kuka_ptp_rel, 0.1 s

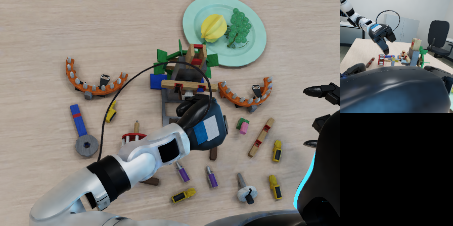R joints -8 -29 -28 -9 16 9 32, 258 -194 183, 16 99 0, 98 -16 16, 95, tips -40 25 131, -44 135 125, -59 42 53. L joints -39 48 -47 -22 84 -4 3, 260 30 127, 44 -2 -90, 9 -99 7, 24, tips 25 68 118, 25 99 120, 54 44 49. Camera 6 210 728, 41 -20 -89, -6 -98 19

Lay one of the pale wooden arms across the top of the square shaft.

L: PTP_REL {A1 -1.04, A2 0.42, A3 -1.01, A4 1.22, A5 2.10, A6 -1.27, A7 2.27}
L: GRIP(22.6)
